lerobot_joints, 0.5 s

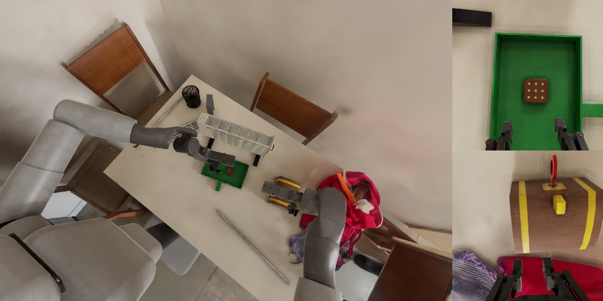R joints 112 49 -130 -73 18 3 72, 488 -382 162, 3 -7 -100, 97 24 1, 24. L joints -89 20 111 -83 -87 40 -6, 460 -58 70, 17 -46 -87, -93 -36 1, 49. Camera 353 -161 871, 22 16 -96, 58 -81 0
{"right_j1.pos": 112.4, "right_j2.pos": 48.8, "right_j3.pos": -130.3, "right_j4.pos": -72.7, "right_j5.pos": 17.5, "right_j6.pos": 2.8, "right_j7.pos": 72.3, "right_grip.pos": 33, "left_j1.pos": -88.7, "left_j2.pos": 19.5, "left_j3.pos": 110.6, "left_j4.pos": -83.2, "left_j5.pos": -86.7, "left_j6.pos": 39.5, "left_j7.pos": -6.4, "left_grip.pos": 67}

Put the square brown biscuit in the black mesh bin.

{"right_j1.pos": 112.4, "right_j2.pos": 48.8, "right_j3.pos": -130.3, "right_j4.pos": -72.7, "right_j5.pos": 17.5, "right_j6.pos": 2.8, "right_j7.pos": 72.3, "right_grip.pos": 32, "left_j1.pos": -87.7, "left_j2.pos": 13.3, "left_j3.pos": 111.8, "left_j4.pos": -76.1, "left_j5.pos": -82.9, "left_j6.pos": 37.2, "left_j7.pos": -12.3, "left_grip.pos": 67}
